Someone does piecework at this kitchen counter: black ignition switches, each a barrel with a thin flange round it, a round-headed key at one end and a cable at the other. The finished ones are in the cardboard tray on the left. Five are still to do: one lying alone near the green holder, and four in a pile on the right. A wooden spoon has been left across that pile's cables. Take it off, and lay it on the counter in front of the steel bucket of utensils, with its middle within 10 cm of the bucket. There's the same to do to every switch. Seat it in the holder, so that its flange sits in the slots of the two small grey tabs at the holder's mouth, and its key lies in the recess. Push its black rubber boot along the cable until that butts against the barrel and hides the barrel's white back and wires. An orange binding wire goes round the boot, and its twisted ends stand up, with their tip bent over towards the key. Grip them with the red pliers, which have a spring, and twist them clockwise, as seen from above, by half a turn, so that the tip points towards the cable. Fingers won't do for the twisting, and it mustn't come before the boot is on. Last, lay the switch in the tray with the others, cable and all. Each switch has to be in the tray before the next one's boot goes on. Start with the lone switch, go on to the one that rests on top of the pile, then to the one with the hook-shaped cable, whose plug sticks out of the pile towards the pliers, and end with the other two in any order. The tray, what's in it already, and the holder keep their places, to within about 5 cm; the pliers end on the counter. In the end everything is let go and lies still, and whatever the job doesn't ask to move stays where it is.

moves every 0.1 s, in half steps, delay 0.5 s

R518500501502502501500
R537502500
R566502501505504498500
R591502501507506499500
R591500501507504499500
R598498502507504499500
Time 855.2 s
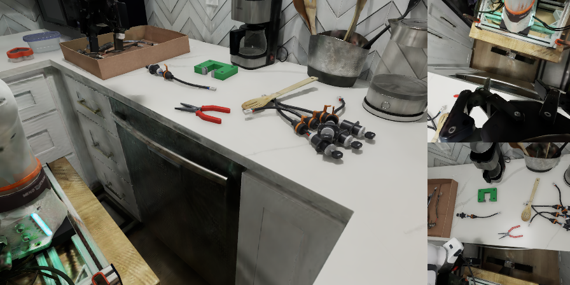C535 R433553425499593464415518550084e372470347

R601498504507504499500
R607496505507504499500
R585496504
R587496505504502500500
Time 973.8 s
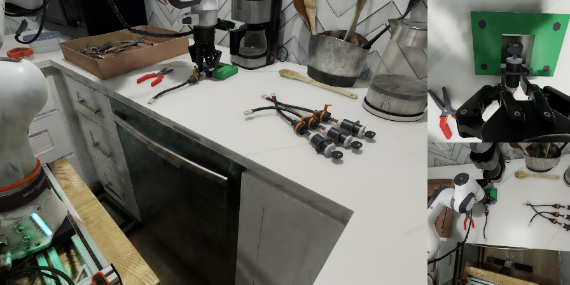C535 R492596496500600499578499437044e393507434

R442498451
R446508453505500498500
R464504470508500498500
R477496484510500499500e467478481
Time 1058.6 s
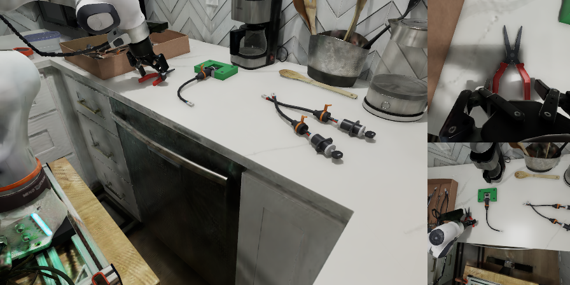C535 R446597494516594531589499455083e338509411

R499502502500500500491
R498506499
R498506499
R498506499
R498506499
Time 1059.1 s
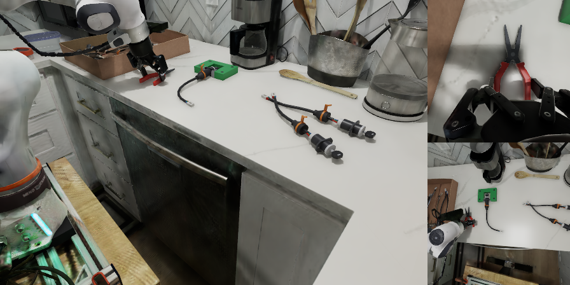C535 R446596495516594531589500455062e338509411

R498506499
R498506499
R498506499
R498480499
R498454499
R503414499496494502500
R510376503496488502500
R523380508494476503500
R531402511491464504500
R538434510487454507500e586426514
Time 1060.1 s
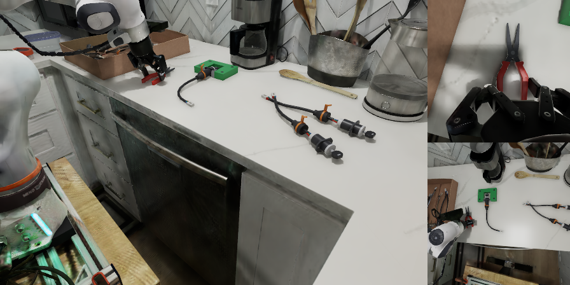C535 R445595495515594531590500456062e339508411

R544450511486448508500e598424521
R547452515488446509500
R544454520488444509500
R543454522487444507500
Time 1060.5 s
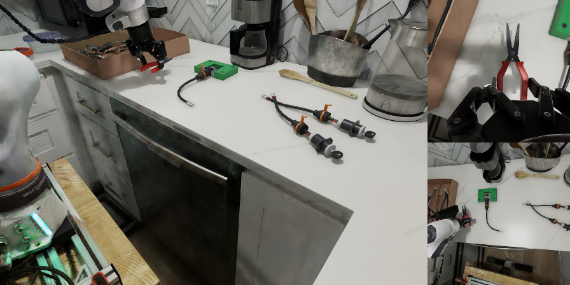C535 R446583495513595529594498465062e341506411

R540456523488444505500
R540456523486444504500
R539456520486444501500
R543454517487444499500
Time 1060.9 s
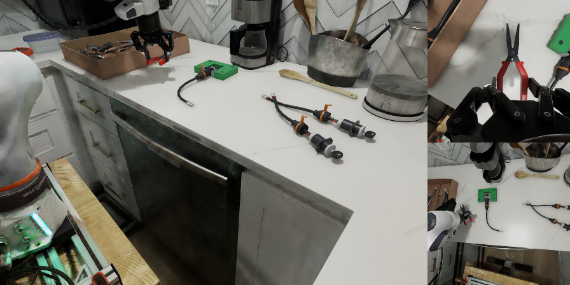C535 R452580496505597522599497490062e351500415

R544452516487446499500
R544452516486446497500
R545452514486446497500
R545452514487444495500e569478504
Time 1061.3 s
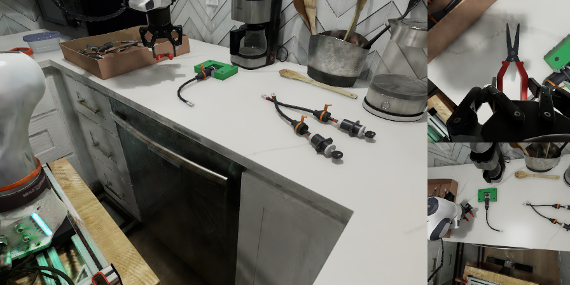C535 R458577498499599515598499518062e362497419

R544452511487444495500e565480502
R544452511488446493500
R545450509488446493500
R545452509489446491500
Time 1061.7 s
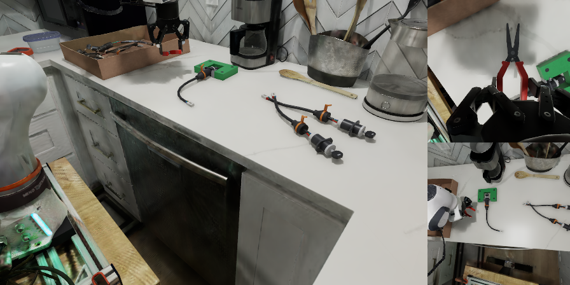C535 R463574500498600507590499544062e370496423

R546456508492444491500
R546460508492444491500
R547462506493444492500
R548464509495444493500
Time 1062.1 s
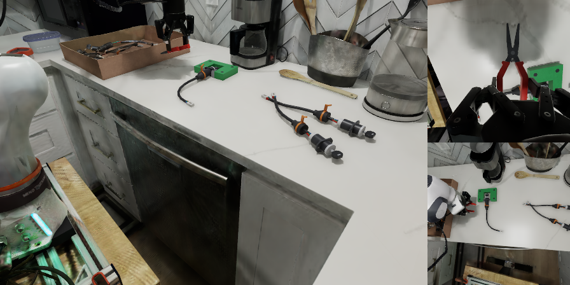C535 R469571503501600499572499569062e377497425

R551466511498444492500
R553470512499444493500e544474483
R553470512499444493500e545472482
R551472511501442494500
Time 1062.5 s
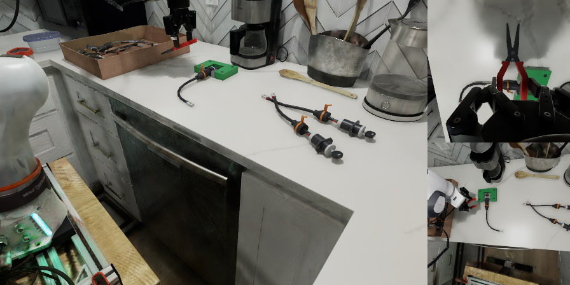C535 R474569504505600496553501585062e381497426

R550468512503442495500
R549468511503442495500
R549470511501444494500
R550472510501444494500
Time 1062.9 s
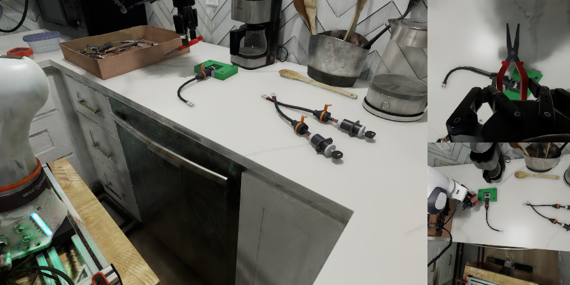C535 R480569506509600496527501596062e386497427

R551474511501442494500
R551474511502442492500
R554472510502442492500
R552472509502442492500
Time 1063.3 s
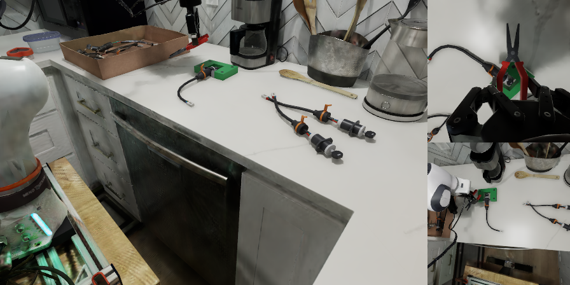C535 R486569508510600500499500600062e391496426

R551472511502444492500
R552472509502444492500
R551474511502444492500e549486482
R550474510504446493500e548488481
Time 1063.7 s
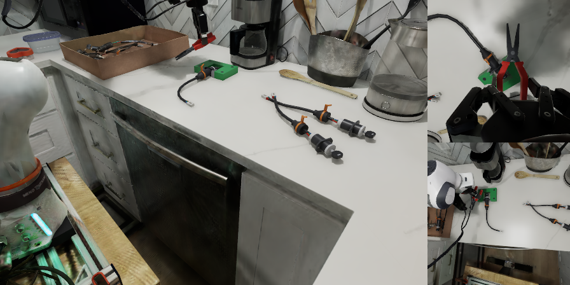C535 R491569510510599504470500595062e395495426

R546472508504450493500
R541470505502458492500
R533478503502470492500
R526486503501478494500
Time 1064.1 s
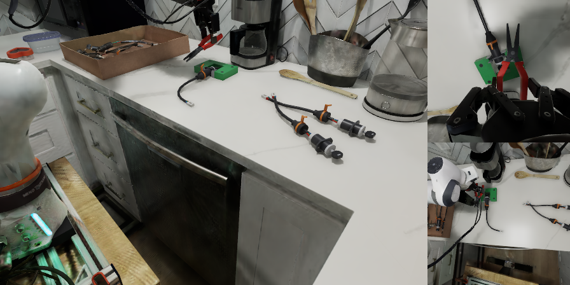C535 R497569512510599508445499583062e401495425

R521494503501482494500
R522496501501484494500
R522494501501488494500
R523490499501492494500
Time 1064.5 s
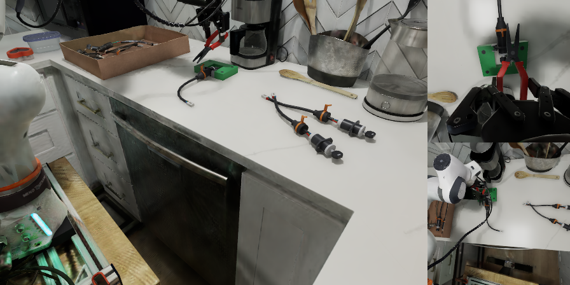C535 R502568513508599511428498569062e406495424

R522486498501496494500
R521484500501498494500
R519484499501498494500
R518484501501498494500
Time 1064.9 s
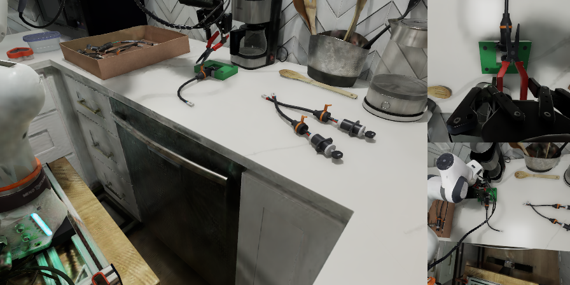C535 R502570514507599512423498564062e407496424

R514486499501498494500
R511490497
R505494496
R500496496
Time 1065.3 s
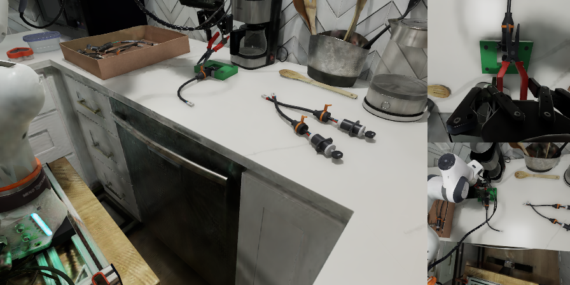C535 R503570514508599513422498563062e408496424

R498498496
R497498498
hold
hold
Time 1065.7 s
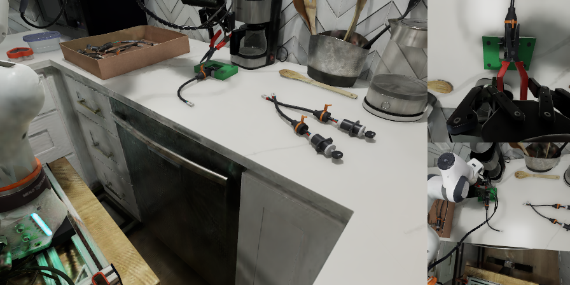C535 R505569514510599513422500562062e408496424

hold
R499502497
R499502497
R499502497
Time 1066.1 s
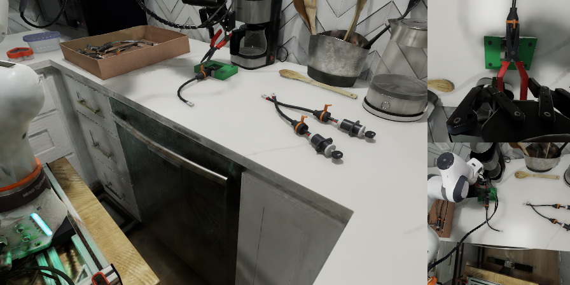C535 R505568514511599513421500562062e408496424

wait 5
R495512497
R490526494500504500500
R485532489
R481532485
R484520488
R489508491
R497498494
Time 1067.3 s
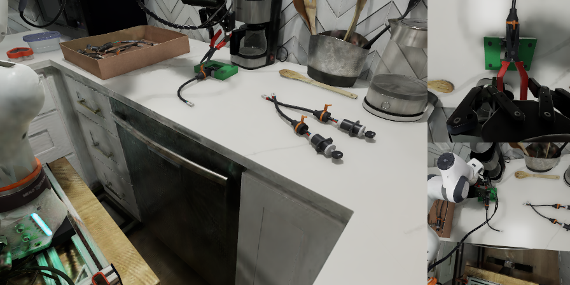C535 R505569513510599513422500562062e408495424

R500494496
R503494495500502500460
R502496497498502499460
R504500498498502499460
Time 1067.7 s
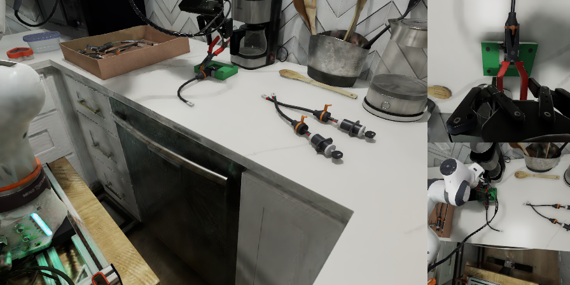C535 R502574512510599513422500562062e406494423

R500502500498502499460
R502502501498502499460
R502502501498502499460
hold
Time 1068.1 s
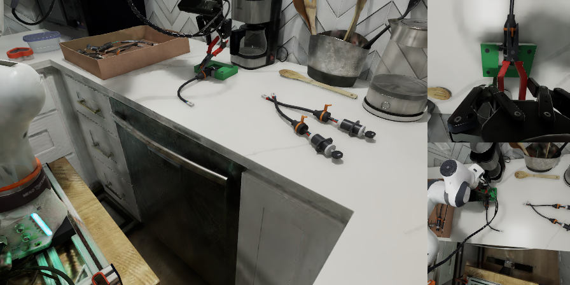C535 R502573512510599514422499563050e405493423

hold
hold
hold
R510504499500508500490
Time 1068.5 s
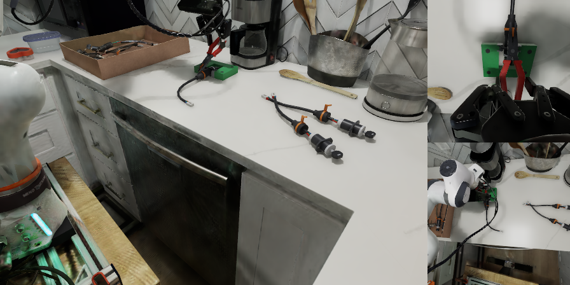C535 R502573511510599513422499563050e405493423

R515506497500516500490
R522506489500528500490
R526506483500536500490
R529506477500544500490
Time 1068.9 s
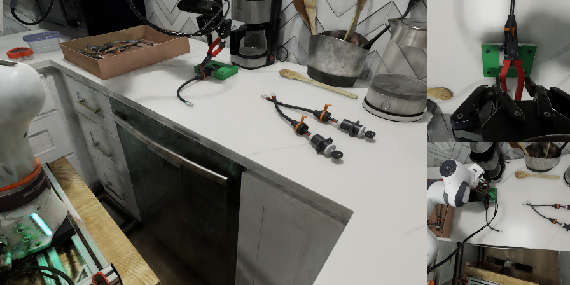C535 R502573511510599513423500563050e405493423

R530506471500550500490
R528506467499554502490
R525506464499554502490
R522506462500556500490
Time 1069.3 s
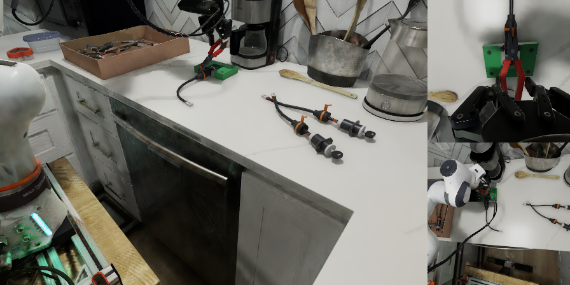C535 R504573510512599512431500572050e405494423

R518506460500556500490
R515506458500556500490e496498500
R510506458499556502490e496498500
R507506456501556503490
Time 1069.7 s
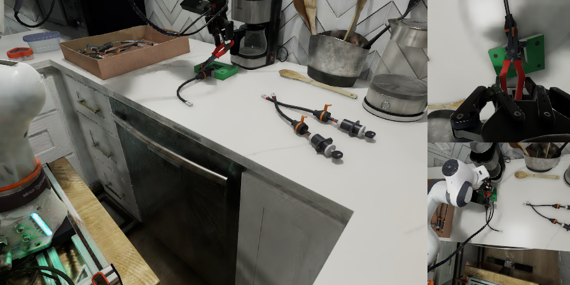C535 R509573505515599508453500588050e404495424

R503506454502556501490
R499506453502556501490
R496506454500556500490
R492506454499556502490
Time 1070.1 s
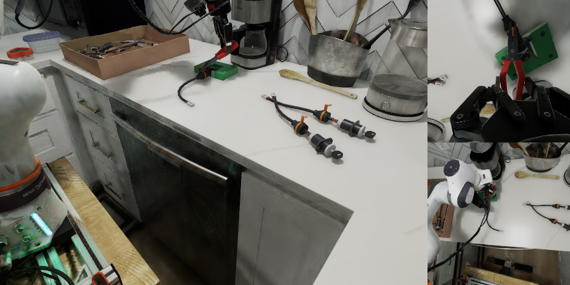C535 R511573499517599503480500598050e403495425

R490506453499556502490
R487506454499556502490
R483506453499556502490
R479506456499556502490
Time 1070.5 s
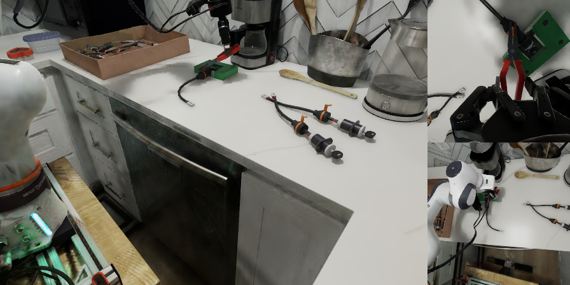C535 R512573492517599499509499600050e401495425

R476506457499556502490e482494495
R473506457499556502490e482492495
R471506458499556502490
R467506461501556503490
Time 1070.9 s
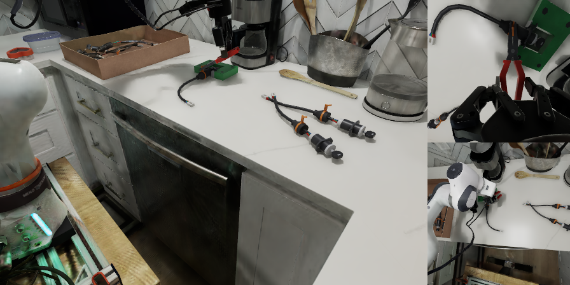C535 R510573485516599494537499593050e398495425

R464506461501556503490
R462506465501556503490
R461506467501556503490
R458506472501556503490
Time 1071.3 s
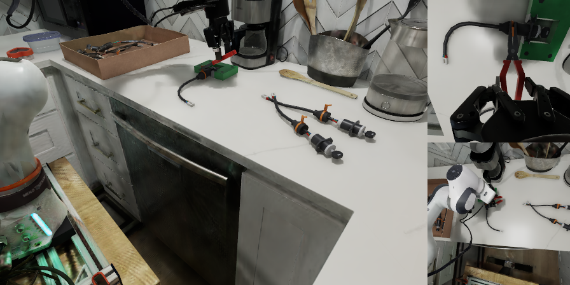C535 R507573479514598489565500576050e395494425

R456506475501556503490
R455506477502556504490
R454506481502556504490
R453506482502556504490
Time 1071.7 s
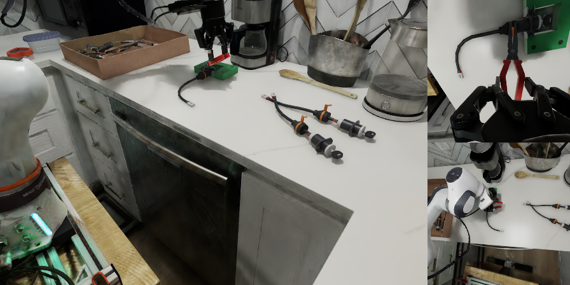C535 R502573475511598486582499557050e392493424

R452506487502556504490e480500498
R450506490502556504490e480500498
R449506492502558504490
R449506497504558505490
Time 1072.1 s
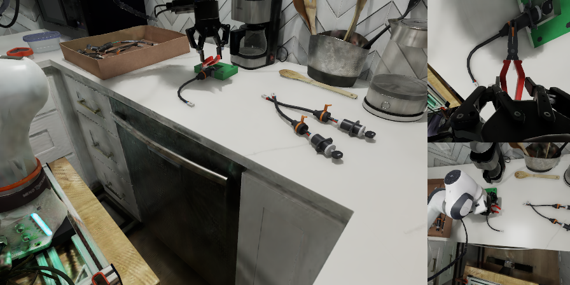C535 R496573471507598483595498531050e388493424

R450506499504558505490
R450504504504556505490
R450504506502556504490
R450504511502556505490
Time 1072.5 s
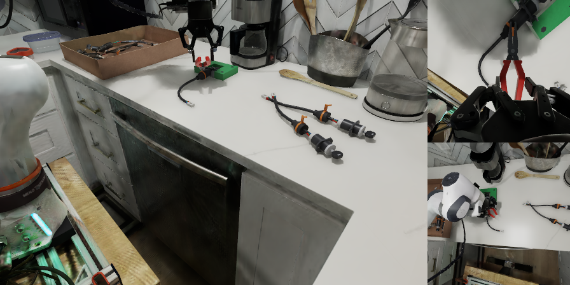C535 R490573470503598482600497502050e384494424

R454504513502554505490
R465504510503540506490
R469504510503536506490e495504502
R472504509503532506490
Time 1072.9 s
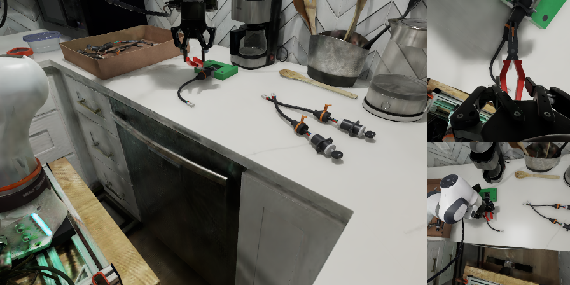C535 R483573471498599483596497473050e381494424

R477502508503526506490
R477502508503524506490
R477502508503524506490
R480502507503520506490e488524516
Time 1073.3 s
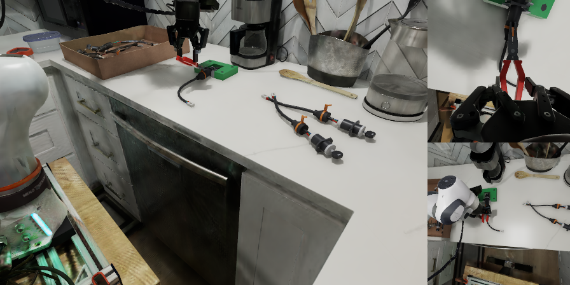C535 R478573473495599484587497452050e379495424

R482502508502520505490e486530520
R482502508502518505490
R483504506500514504490
R485502506500512504490
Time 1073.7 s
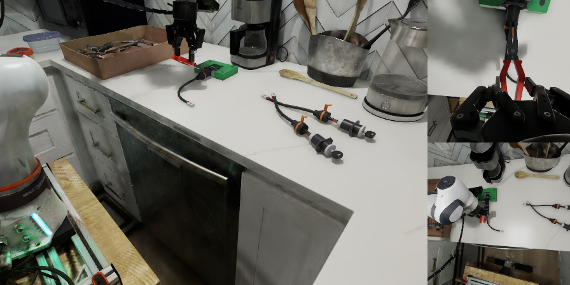C535 R475573474493599485581497441050e378496425

R489502503502508505490e494528519
R490502501502506505490e496524516
R493502501502504505490
R493502501502502505490
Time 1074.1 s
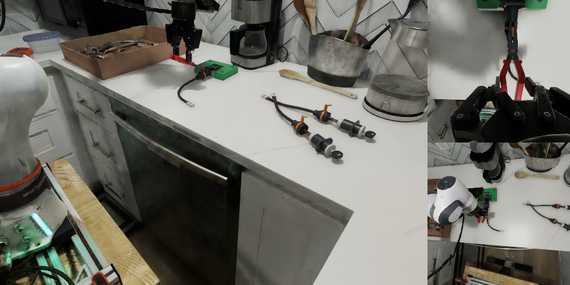C535 R474573475491599487575498434050e377498426

R494502499
R496502500
R496500500
hold
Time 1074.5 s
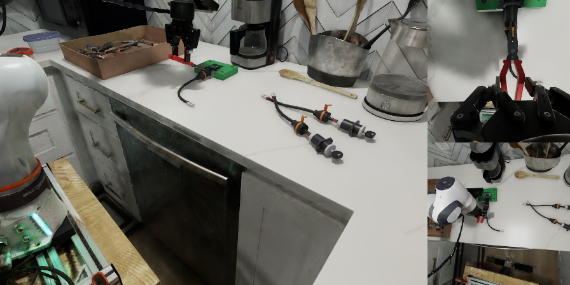C535 R473573476491599487573497431050e376500427

hold
R498498499501496503514
R498496499501496503512
R500496500501496503512
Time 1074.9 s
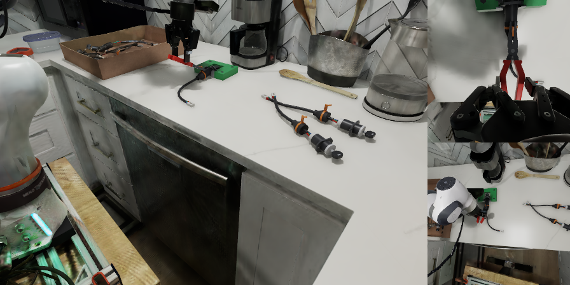C535 R473574476490599488572499430050e375502428

R505496503500496500505e498518512
R504476500502496497500e491514508
R500458496503494495500
R487462507510490487500
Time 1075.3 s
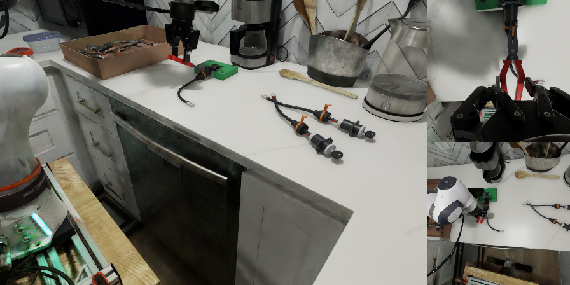C535 R472574475488598487571499430056e376502429

R469472519517486482500
R452504537527480476500
R447532548533476470500e369532463
R449554549538474466500e363544457
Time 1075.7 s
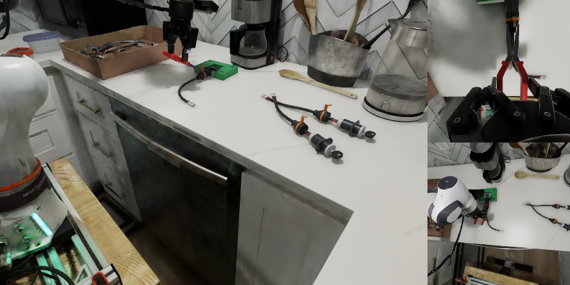C535 R470571473486598486571500430062e374502428

R456562546538474462500
R463562541539476460500
R465558538540478461500
R469558535540480465500
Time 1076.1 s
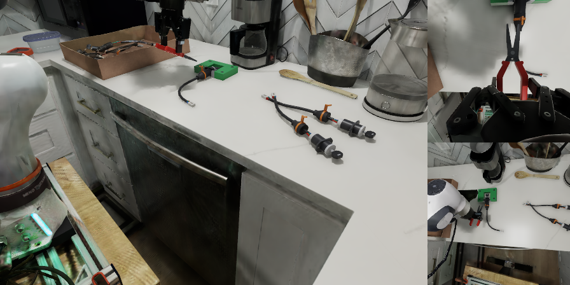C535 R461568479494600498577503436062e361504424

R470560533539480467500
R487548518528486475500
R502556505516492479500
R514562499512496484500
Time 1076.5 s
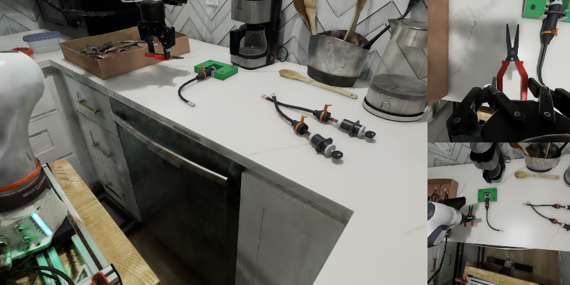C535 R452576488505599515584504446062e346509418

R522564498510498487500e498500496
R524560495506500490500e503496499
R522548494503502490500
R520540497505502491500
